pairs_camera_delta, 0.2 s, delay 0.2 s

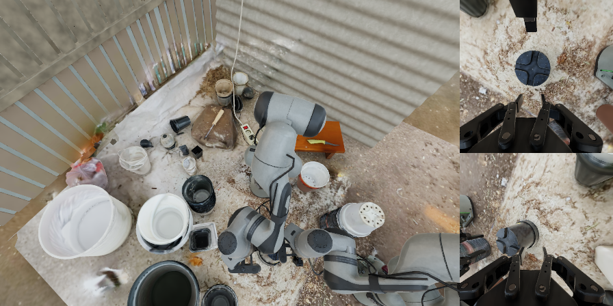R 104 429 982, 31 43 85, -95 13 29, 44. L 278 427 972, 0 45 89, 2 -89 45, 46. Camera 1224, 0 -46 -89

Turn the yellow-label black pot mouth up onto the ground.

R: position x=+2 y=+17 z=+20 rotation rx=-0.6 ry=-2.1 rz=-2.7 grip=-1 | L: position x=+1 y=+11 z=+33 rotation rx=-0.7 ry=-2.6 rz=-3.3 grip=-1
